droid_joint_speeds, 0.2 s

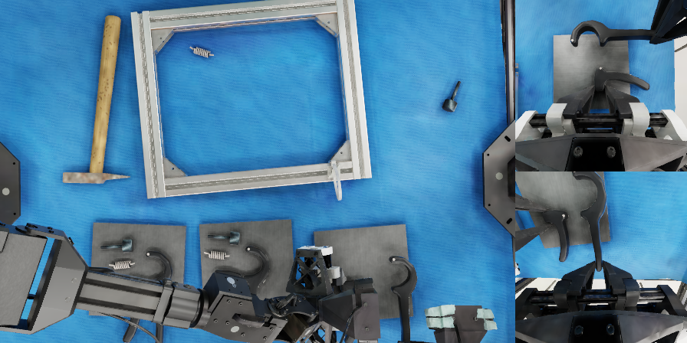R joints 55 13 28 -13 53 157, -254 -237 47, 15 13 -98, -6 -99 -14, 11. L joints -19 43 -15 26 30 -41, -167 -138 27, 3 -59 -81, -100 -5 0, 19. Camera 1 -3 836, 2 -1 -100, -2 -100 1

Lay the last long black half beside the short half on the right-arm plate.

[-0.06, 0.08, -0.05, -0.01, -0.04, -0.05, 1.00, 0.00, 0.00, 0.00, 0.00, 0.00, 0.00, 1.00]
